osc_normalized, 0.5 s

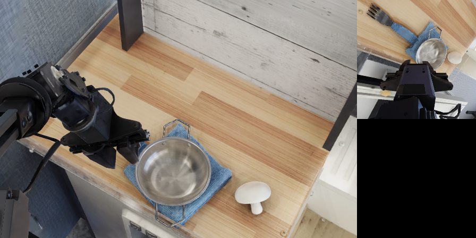R 210 64 80, 19 -30 -94, 49 -80 35, 28. Camera 14 -140 616, 44 27 -86, 53 -85 0

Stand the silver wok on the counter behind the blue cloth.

[0.014, -0.012, -0.073, 0.001, -0.001, -0.001, 0.04]
